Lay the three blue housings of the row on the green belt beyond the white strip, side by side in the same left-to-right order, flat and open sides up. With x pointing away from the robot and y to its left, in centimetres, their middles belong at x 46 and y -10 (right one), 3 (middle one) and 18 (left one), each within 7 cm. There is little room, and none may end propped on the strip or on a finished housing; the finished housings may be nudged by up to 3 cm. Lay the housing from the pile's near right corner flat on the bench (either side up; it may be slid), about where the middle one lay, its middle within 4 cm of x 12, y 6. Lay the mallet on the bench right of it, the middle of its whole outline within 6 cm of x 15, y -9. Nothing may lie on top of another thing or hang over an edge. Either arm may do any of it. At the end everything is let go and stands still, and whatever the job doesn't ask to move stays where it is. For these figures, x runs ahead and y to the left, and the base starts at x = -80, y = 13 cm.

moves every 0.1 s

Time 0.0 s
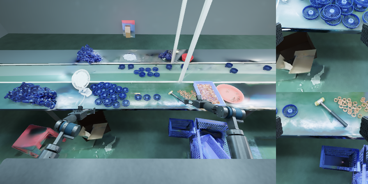C549 R600688394500568573600499500093e603640250 L400701382499569573600498503092e397643237 E500548

R494504489499498500460 L511502491499503501460 B500500502
R489509477498497499460 L521502483498507501460
R481516462496495499460 L534506471497511501460
R475519453495493499464 L542508463496513502464
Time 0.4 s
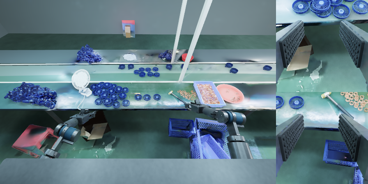C549 R594691386497570572600499504046e603641244 L408703375505570571600500494047e395642233 E500548

R473521448494492498481 L546511459495514502480
R473521448494492498493 L546510460496514502492
R472521448495492499500 L547509459496514502500
R472521447495492499500 L547509459495514503500
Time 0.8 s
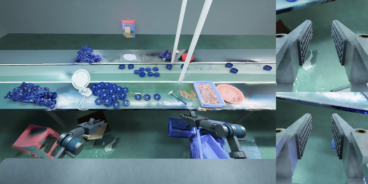C549 R580700362489576564598499518026e604642228 L431709355518576562596502471026e393642224 E500548

R472521447494492498500 L546509459495514503500
R472521448494492498500 L547509460496514502500
R472520448495492499500 L547510460496514502500
R472520447495492499500 L546509459496515502500
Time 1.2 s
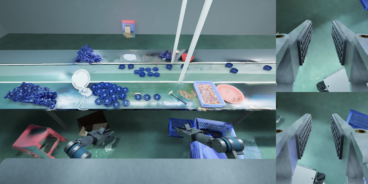C549 R567708340483581557596499530026e604640214 L451714337527581552587502451026e394642220 E500548

R471520447495492498500 L546509459496515502500
R471520447495492498500 L547509460495514502500
R473520449495492499500 L546509462495514502500
R474519451495492499500 L544508463496514502500
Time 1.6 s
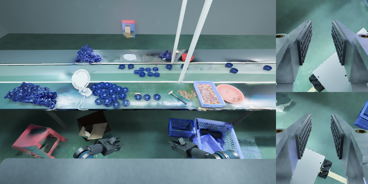C549 R555716319479585548591500541026e604636203 L470718319535585539574500433026e396642219 E500548

R480514462496494499500 L534506472497510502500
R486511473497496499500 L524504481498507501500
R494506486 L512500492500504500500e500501503
R500502495 L502498500
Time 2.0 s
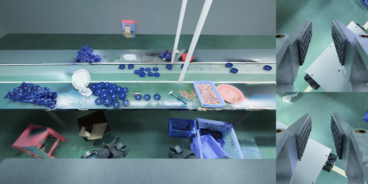C549 R549719310477587544589501545026e603635199 L479720312537587533568499427026e398642220 E500548

R502501499 L500498502
L500498502
L500498502
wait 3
B505499500
B510499500
B515499500
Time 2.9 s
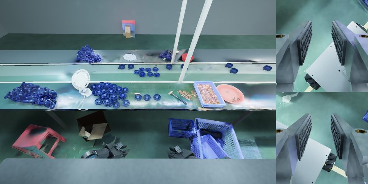C549 R549719309477587544589500546026e603635199 L479720312537587533568499427026e398642220 E500548

B518498500
B519498501
B519497501
B519497500
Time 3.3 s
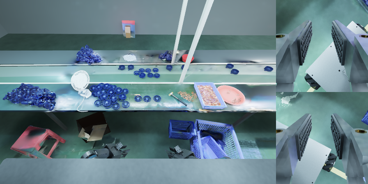C549 R549719309477587544589500546026e603635199 L479720312537587533568500427026e398642220 E500548

B519497500
B519497500
B519498500
B519498500
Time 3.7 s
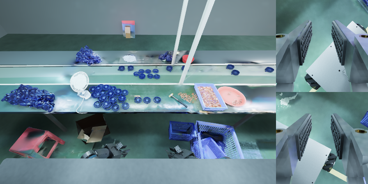C549 R549719309477587544589500546026e603635199 L479720312537587533568500427026e398642220 E500548

B519498501
B519497501
B520497500
B520497500
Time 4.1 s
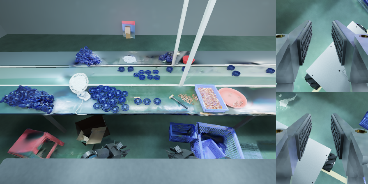C549 R549719309477587544589500546026e603635199 L479720312537587533568500427026e398642220 E500548

B520497500
B519498500
B519498501
B519498501
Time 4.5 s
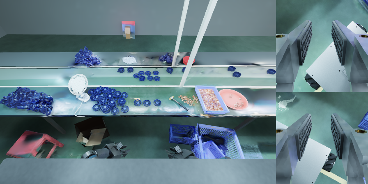C549 R549719309477587544589500546026e603635199 L479720312537587533568500427026e398642220 E500548

B519497500
B519497500
B519497501
B519497500
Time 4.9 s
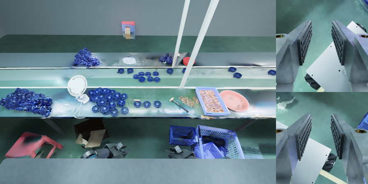C549 R549719309477587544589500546026e603635199 L479720312537587533568500427026e398642220 E500548

B519497500
B520497501
B520498501
B520498500
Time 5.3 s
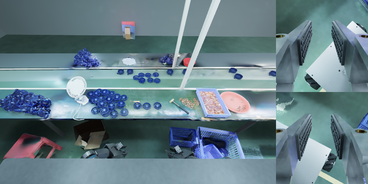C549 R549719309477587544589500546026e603635199 L479720312537587533568500427026e398642220 E500548

B519498500
B519497500
B519497500
B519497500
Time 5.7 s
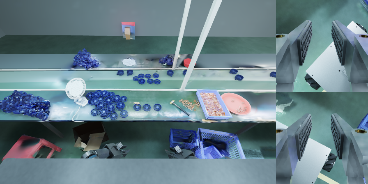C549 R549719309477587544589500546026e603635199 L479720312537587533568500427026e398642220 E500548

B519497501
B519497501
B519497500
B519498500
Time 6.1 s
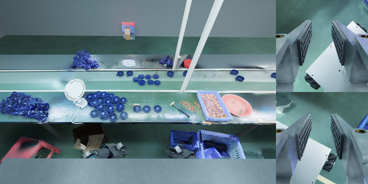C549 R549719309477587544589500546026e603635199 L479720312537587533568500427026e398642220 E500548

B519498500
B520498500
B520497500
B520497501
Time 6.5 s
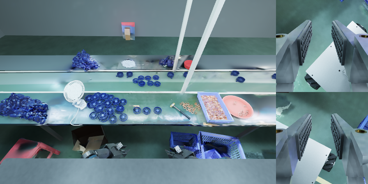C549 R549719309477587544589500546026e603635199 L479720312537587533568500427026e398642220 E500548

B519497501
B519497500
B519498500
B519498500
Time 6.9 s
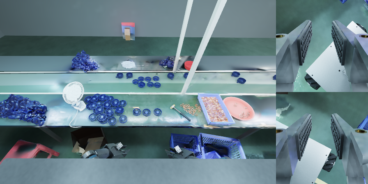C549 R549719309477587544589500546026e603635199 L479720312537587533568500427026e398642220 E500548

B519498500
B519497500
B519497501
B519497501
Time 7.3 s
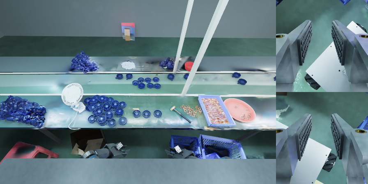C549 R549719309477587544589500546026e603635199 L479720312537587533568500427026e398642220 E500548

B520497500
B520497500
B520497500
B519498501
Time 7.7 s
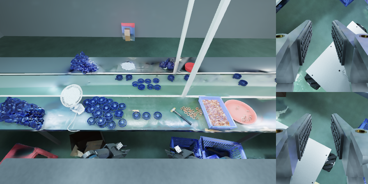C549 R549719309477587544589500546026e603635199 L479720312537587533568500427026e398642220 E500548

B519498501
B519498500
B519497500
B519497500
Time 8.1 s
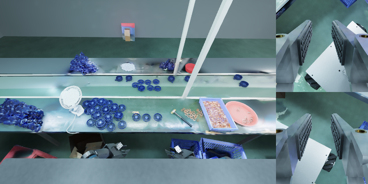C549 R549719309477587544589500546026e603635199 L479720312537587533568500427026e398642220 E500548

B519497501
B519497501
B519498500
B519498500
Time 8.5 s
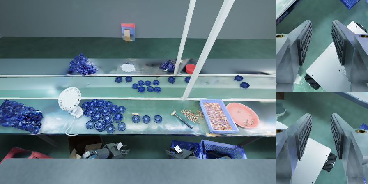C549 R549719309477587544589500546026e603635199 L479720312537587533568500427026e398642220 E500548

B520498500
B520497500
B520497501
B519497501
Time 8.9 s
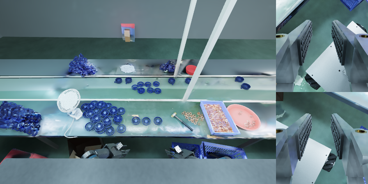C549 R549719309477587544589500546026e603635199 L479720312537587533568500427026e398642220 E500548

B519497500
B519497500
B519497500
B519498500
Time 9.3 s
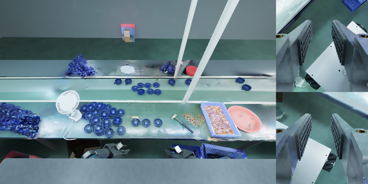C549 R549719309477587544589500546026e603635199 L479720312537587534568500427026e398642220 E500548

B519498501
B519498500
B519497500
B520497500
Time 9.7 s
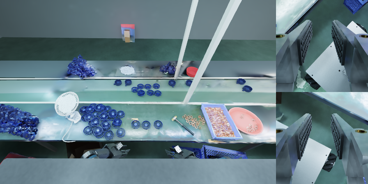C549 R549719309477587544589500546026e603635199 L479720312537587534568500427026e398642220 E500548

B520497501
B520497501
B519497500
B519497500
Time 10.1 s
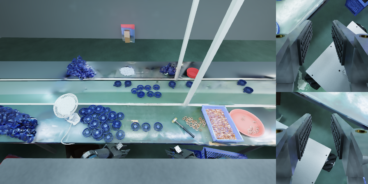C549 R549719309477587544589500546026e603635199 L479720312537587534568500427026e398642220 E500548

B519498500
B519498501
B519498500
B519497500
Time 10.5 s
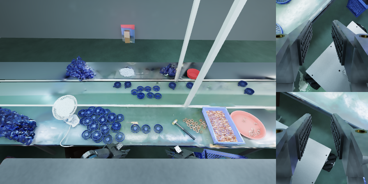C549 R549719309477587544589500546026e603635199 L479720312537587534568500427026e398642220 E500548

B519497501
B519497501
B519497500
B520498500
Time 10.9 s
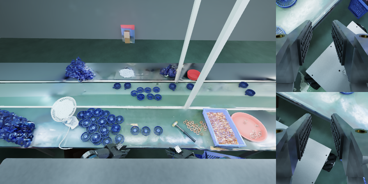C549 R549719309477587544589500546026e603635199 L479720312537587534568500427026e398642220 E500548

B520498500
B520498500
B519497500
B519497501
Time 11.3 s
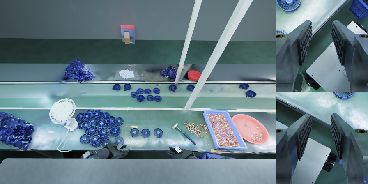C549 R549719309477587544589500546026e603635199 L479720312537587534568500427026e398642220 E500548

B519497501
B519497500
B519498500
B519498501
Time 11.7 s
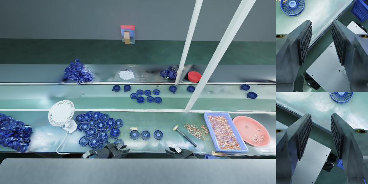C549 R549719309477587544589500546026e603635199 L479720312537587534568500427026e398642220 E500548

B519498500
B519497500
B519497501
B520497500
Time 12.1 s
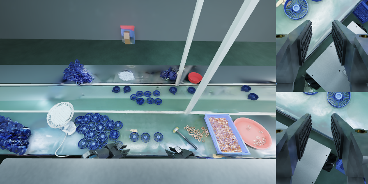C549 R549719309477587544589500546026e603635199 L479720312537587534568500427026e398642220 E500548

B520497500
B520497501
B519497501
B519498500
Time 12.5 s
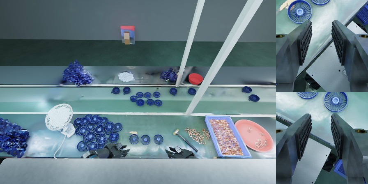C549 R549719309477587544589500546026e603635199 L479720312537587534568500427026e398642220 E500548

B519498500
B519498500
B519497500
B519497501
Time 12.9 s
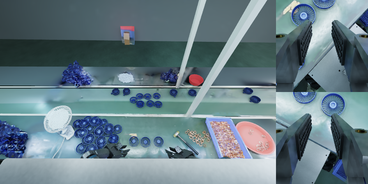C549 R549719309477587544589500546026e603635199 L479720312537587534568500427026e398642220 E500548

B519497501
B519497500
B520497500
B520498500
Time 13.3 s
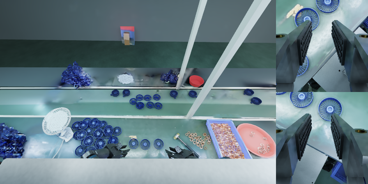C549 R549719309477587544589500546026e603635199 L479720312537587534568500427026e398642220 E500548

B520498500
B519498500
B519497501
B519497501
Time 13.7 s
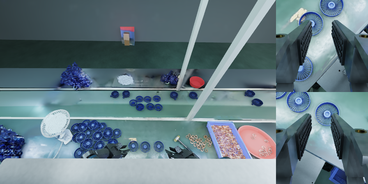C549 R549719309477587544589500546026e603635199 L479720312537587534568500427026e398642220 E500548

B519497500
B519497500
B519497500
B519497501
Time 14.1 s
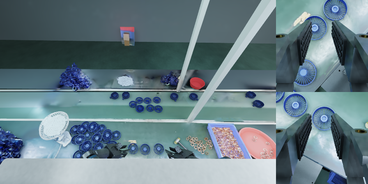C549 R549719309477587544589500546026e603635199 L479720312537587534568500427026e398642220 E500548

B519498501
B519498500
B519498500
B520497500
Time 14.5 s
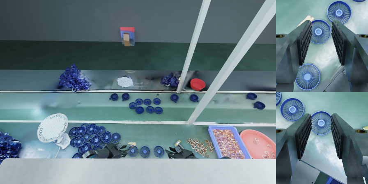C549 R549719309477587544589500546026e603635199 L479720312537587534568500427026e398642220 E500548

B520497500
B520497501
B519497501
B519498500
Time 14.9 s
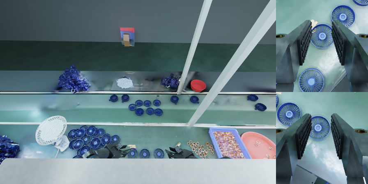C549 R549719309477587544589500546026e603635199 L479720312537587534568500427026e398642220 E500548

B519498500
B519498500
B519497500
B519497501
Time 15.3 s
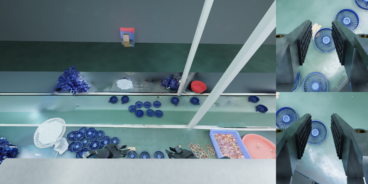C549 R549719309477587544589500546026e603635199 L479720312537587534568500427026e398642220 E500548

B519497501
B519497500
B520497500
B520497500
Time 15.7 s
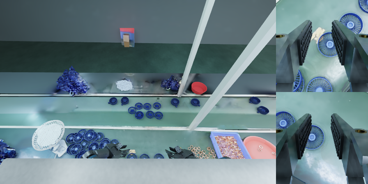C549 R549719309477587544589500546026e603635199 L479720312537587534568500427026e398642220 E500548

B520498501
B519498501
B519498500
B519497500
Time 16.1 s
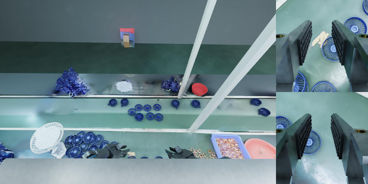C549 R549719309477587544589500546026e603635198 L479720312537587534568500427026e398642220 E500548

B514498500
B509498500
hold
hold
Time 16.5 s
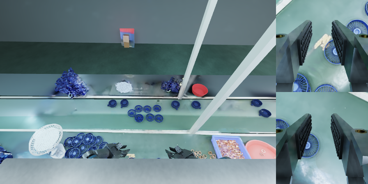C549 R549719309477587544589500546026e603635199 L479720312537587534568500427026e398643220 E500548

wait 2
R500507500e500507500 L500507500e502507500
R500514500e500514500 L500514500e502514500
R500518500e500518500 L500518500e501518501
R500517500e500518500 L500518500e500518501
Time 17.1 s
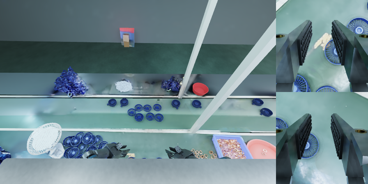C549 R549719309477587544589500546026e603635199 L479720312537587534568500426026e398642220 E500548

R500518500e500518500 L500518500e501518501
R500518500e500517500 L500518500e501518501
R500518500e500517500 L500518500e501517501
R500518500e500517500 L499518500e501518501
